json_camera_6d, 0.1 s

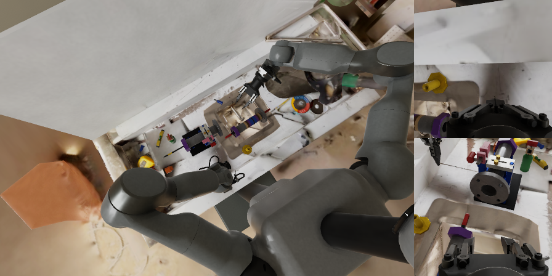R 175 -175 951, -44 60 67, -73 -67 12, 46. L 88 145 959, 18 -3 98, -85 51 17, 2. Camera 1069, 0 -18 -98
{"right": {"position": [0.175, -0.175, 0.951], "rotation": [-0.524, 0.435, -0.733, -0.731, -0.671, 0.125], "gripper": 0.046}, "left": {"position": [0.088, 0.145, 0.959], "rotation": [0.502, 0.862, -0.065, -0.846, 0.506, 0.169], "gripper": 0.002}}

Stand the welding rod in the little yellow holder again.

{"right": {"position": [0.175, -0.175, 0.951], "rotation": [-0.524, 0.435, -0.733, -0.731, -0.671, 0.125], "gripper": 0.046}, "left": {"position": [0.099, 0.164, 0.956], "rotation": [0.499, 0.863, -0.078, -0.846, 0.505, 0.171], "gripper": 0.000}}
